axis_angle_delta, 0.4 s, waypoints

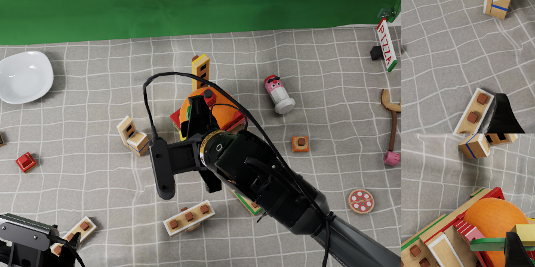R 377 36 225, 51 26 -82, 82 13 55, 25. L 242 250 173, 66 -24 -71, -35 -94 -1, 34. Camera 94 41 929, 38 -3 -92, -7 -100 0

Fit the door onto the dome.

right position: 1.8 -2.5 3.1; rotation: 0.65 0.25 -0.71 25.9; gripper: 1.2
left position: 0.0 0.0 0.0; gripper: 3.3
